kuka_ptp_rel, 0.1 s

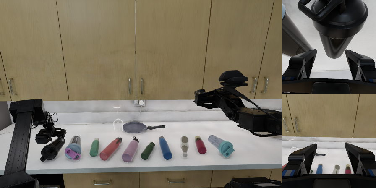R joints 0 -55 66 0 -17 -3, 301 -295 474, 100 -2 8, -2 -100 4, 68. L joints 21 59 -36 -8 40 -154, 624 503 83, 42 7 -90, -1 100 7, 68. Camera -286 13 627, 96 -7 -25, -7 -100 0

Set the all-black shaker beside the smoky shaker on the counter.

L: PTP_REL {A1 0.04, A2 -0.09, A3 0.31, A4 -0.09, A5 -0.22, A6 0.09}
